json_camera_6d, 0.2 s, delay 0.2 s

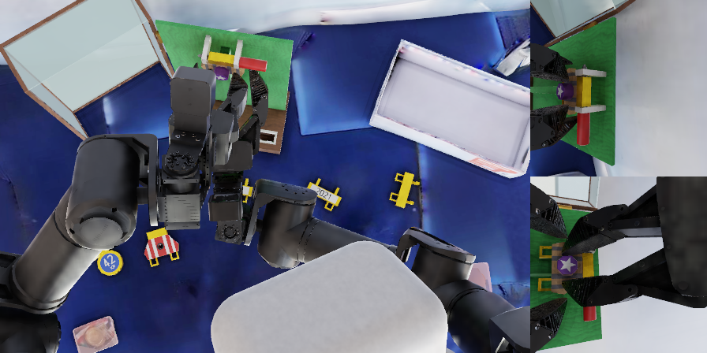R -63 -171 891, -3 -96 -28, 100 -3 0, 76. L -64 -148 879, 14 -68 72, 99 16 -4, 29. Camera 1132, 0 -19 -98
{"right": {"position": [-0.063, -0.171, 0.891], "rotation": [0.011, 0.280, -0.960, 1.000, -0.030, 0.003], "gripper": 0.076}, "left": {"position": [-0.064, -0.148, 0.879], "rotation": [0.088, -0.719, -0.690, 0.986, 0.163, -0.044], "gripper": 0.029}}

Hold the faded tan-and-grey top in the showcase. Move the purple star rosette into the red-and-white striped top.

{"right": {"position": [-0.063, -0.171, 0.891], "rotation": [0.011, 0.280, -0.960, 1.000, -0.030, 0.003], "gripper": 0.054}, "left": {"position": [-0.066, -0.148, 0.879], "rotation": [0.086, -0.718, -0.691, 0.986, 0.161, -0.045], "gripper": 0.010}}
